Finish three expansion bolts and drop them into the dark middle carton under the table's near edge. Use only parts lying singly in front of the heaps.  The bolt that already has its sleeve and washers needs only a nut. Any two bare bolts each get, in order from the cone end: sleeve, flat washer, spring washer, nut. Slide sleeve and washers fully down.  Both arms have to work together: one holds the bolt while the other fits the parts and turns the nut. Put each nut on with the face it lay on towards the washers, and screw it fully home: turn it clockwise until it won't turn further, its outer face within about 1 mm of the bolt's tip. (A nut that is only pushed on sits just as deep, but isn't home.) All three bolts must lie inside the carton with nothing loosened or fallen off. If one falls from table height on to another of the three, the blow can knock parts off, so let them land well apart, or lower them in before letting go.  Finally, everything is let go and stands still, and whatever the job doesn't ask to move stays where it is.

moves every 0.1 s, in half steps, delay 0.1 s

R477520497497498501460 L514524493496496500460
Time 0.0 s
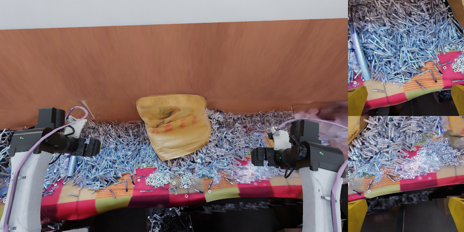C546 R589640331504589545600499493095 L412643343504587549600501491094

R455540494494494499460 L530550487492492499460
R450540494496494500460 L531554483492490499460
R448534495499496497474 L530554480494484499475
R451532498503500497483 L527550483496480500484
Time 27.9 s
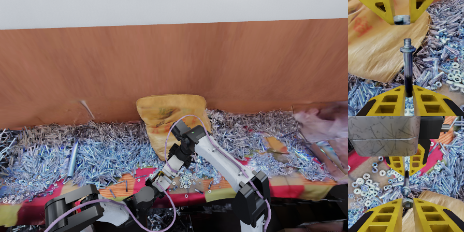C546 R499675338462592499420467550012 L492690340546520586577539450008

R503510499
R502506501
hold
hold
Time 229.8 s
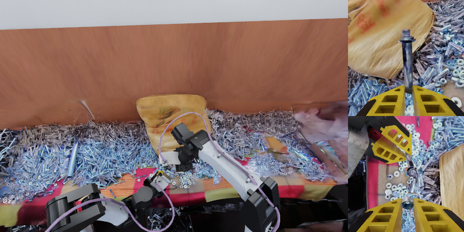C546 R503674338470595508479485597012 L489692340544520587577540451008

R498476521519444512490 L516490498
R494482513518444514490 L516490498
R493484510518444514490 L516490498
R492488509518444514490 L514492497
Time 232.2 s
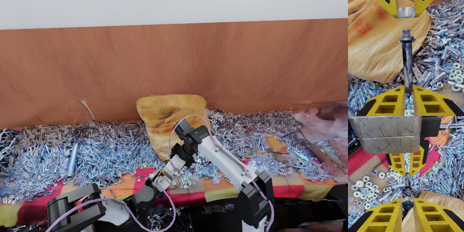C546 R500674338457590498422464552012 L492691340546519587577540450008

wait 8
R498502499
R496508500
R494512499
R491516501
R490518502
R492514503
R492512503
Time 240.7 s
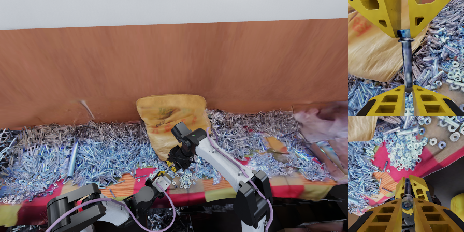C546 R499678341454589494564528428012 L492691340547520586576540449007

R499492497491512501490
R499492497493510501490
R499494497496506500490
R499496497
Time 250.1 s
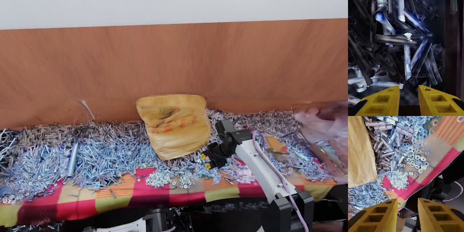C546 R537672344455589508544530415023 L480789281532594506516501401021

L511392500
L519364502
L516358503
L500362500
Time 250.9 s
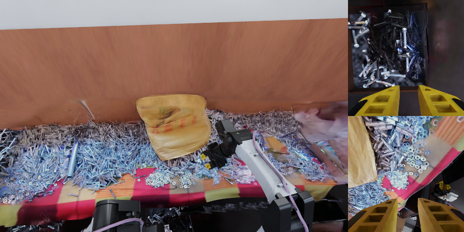C546 R537672344455589508544530415023 L486748282541591508516501401021

L456446492497500523500
L457482493497500523500
L467494495497500516500
L486496498499500508500
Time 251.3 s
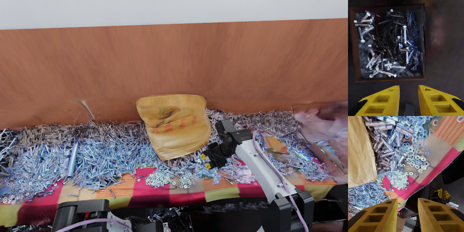C546 R537672344455589508544530415023 L482740281535594506516501401021

L498492499
L506490501
L508488501
L508488501
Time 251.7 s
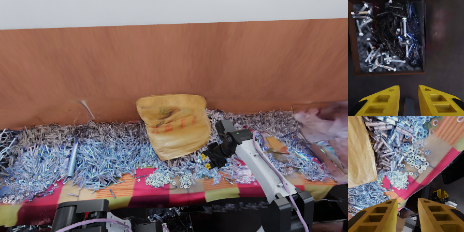C546 R537672344455589508544530415023 L479740281531595506516501401021

L510490502
L506496501
hold
hold
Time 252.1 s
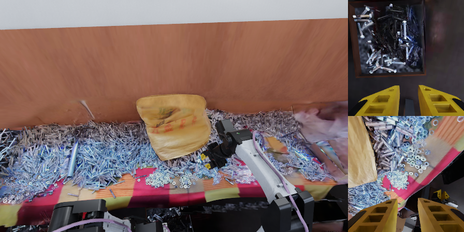C546 R537672344455589508544530415023 L481739281533594506516501401021

hold
hold
hold
hold
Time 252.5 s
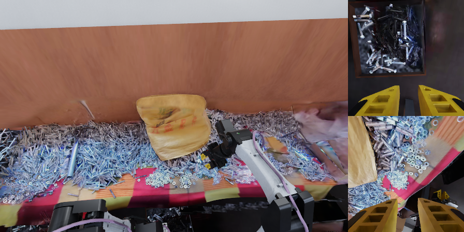C546 R537672344455589508544530415023 L481739281533594506516501401021

hold
hold
hold
hold
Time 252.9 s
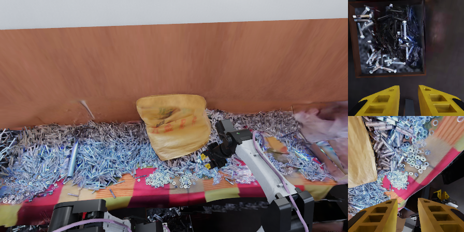C546 R537672344455589508544530415023 L481739281533594506516501401021

hold
hold
hold
hold
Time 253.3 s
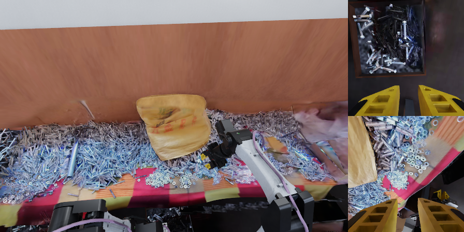C546 R537672344455589508544530415023 L481739281533594506516501401021

done
